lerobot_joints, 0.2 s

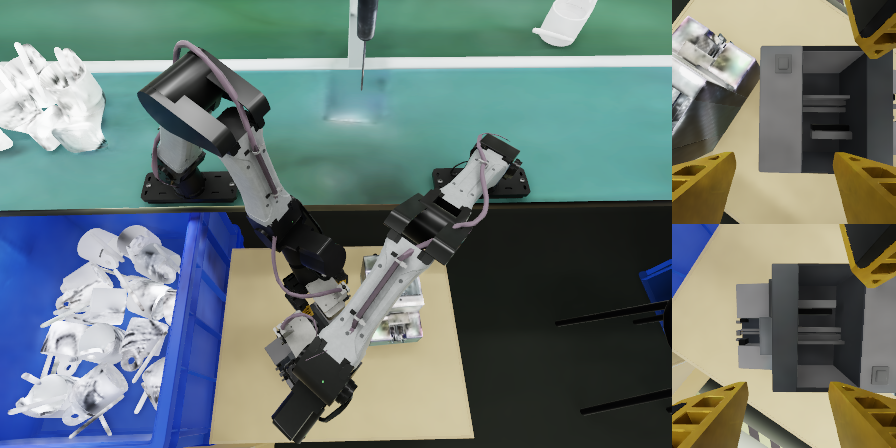R joints 139 161 132 -66 20 103, -339 53 -88, 28 20 -94, 60 -80 1, 56. L joints -125 119 39 17 8 16, -221 31 -90, -37 -28 -89, -61 80 0, 67. Camera -447 11 691, 46 -1 -89, -2 -100 0
{"right_j1.pos": 139.4, "right_j2.pos": 161.2, "right_j3.pos": 132.4, "right_j4.pos": -66.4, "right_j5.pos": 19.9, "right_j6.pos": 103.0, "right_grip.pos": 59, "left_j1.pos": -124.9, "left_j2.pos": 119.2, "left_j3.pos": 38.8, "left_j4.pos": 16.7, "left_j5.pos": 8.4, "left_j6.pos": 15.7, "left_grip.pos": 71}

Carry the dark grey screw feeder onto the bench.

{"right_j1.pos": 138.4, "right_j2.pos": 162.3, "right_j3.pos": 128.8, "right_j4.pos": -61.2, "right_j5.pos": 19.9, "right_j6.pos": 101.9, "right_grip.pos": 60, "left_j1.pos": -125.2, "left_j2.pos": 125.7, "left_j3.pos": 41.9, "left_j4.pos": 19.8, "left_j5.pos": 8.3, "left_j6.pos": 15.4, "left_grip.pos": 71}
